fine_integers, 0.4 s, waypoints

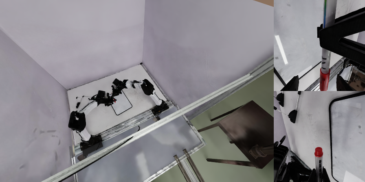R 342 36 130, 2 69 -72, 0 -72 -69, 8. L 272 55 121, -2 -68 -74, -3 -74 68, 59. Camera -273 36 1136, 47 -23 -85, -43 -90 0
34160,3610,13004,-23777,79,-219,795,27241,5450,12130,23985,-434,-94,5852

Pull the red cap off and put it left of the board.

34160,3610,13004,-23731,43,-360,0,27798,3998,11503,23872,-376,280,5526
